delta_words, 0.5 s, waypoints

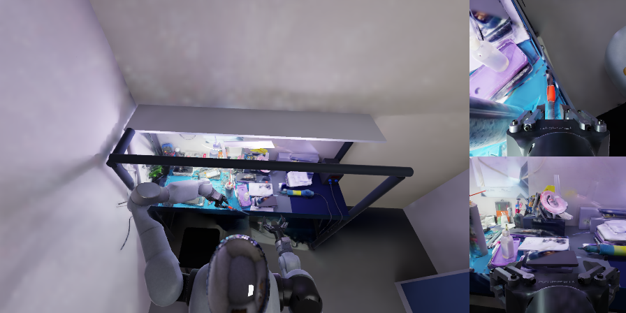R 254 1130 469, -10 29 95, 99 0 10, 102. L -27 1223 567, 45 89 4, -45 27 -85, 25. Camera 1239, 2 77 64, 100 -2 0

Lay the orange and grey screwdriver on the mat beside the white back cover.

L left 2 away 2 tipaway 0 close 24
